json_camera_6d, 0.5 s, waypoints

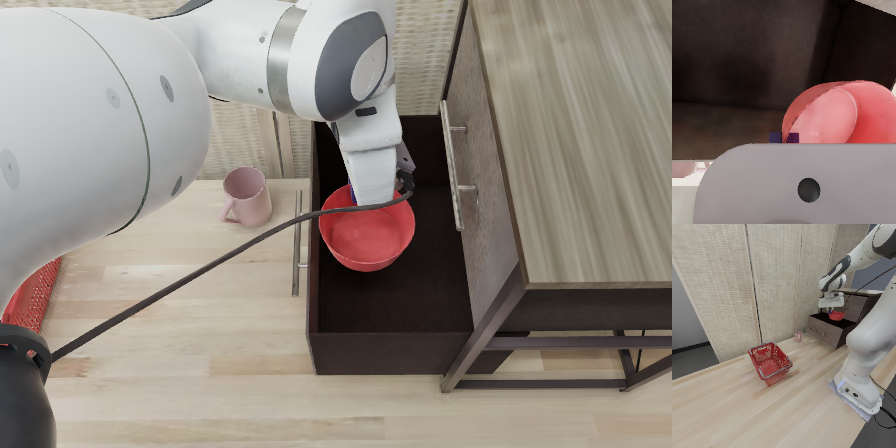R 28 -45 681, 5 70 71, 19 70 -69, 3. Camera 868, -2 -51 -86
{"arm": {"position": [0.028, -0.045, 0.681], "rotation": [0.981, -0.171, 0.091, 0.186, 0.696, -0.693], "gripper": 0.003}}

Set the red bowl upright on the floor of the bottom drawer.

{"arm": {"position": [0.048, 0.039, 0.831], "rotation": [0.995, -0.093, 0.035, 0.091, 0.713, -0.695], "gripper": 0.001}}
